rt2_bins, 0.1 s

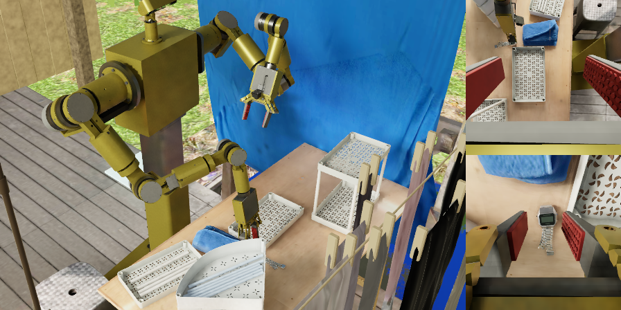R 489 -102 74, 19 0 -98, -2 100 0, 39. L 359 104 417, -3 -42 -91, -100 7 -1, 80. Camera 1217 -1297 1401, -46 68 -56, 83 56 0

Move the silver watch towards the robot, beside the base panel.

0 132 128 125 129 131 130 131 128 128 128 128 128 128 0
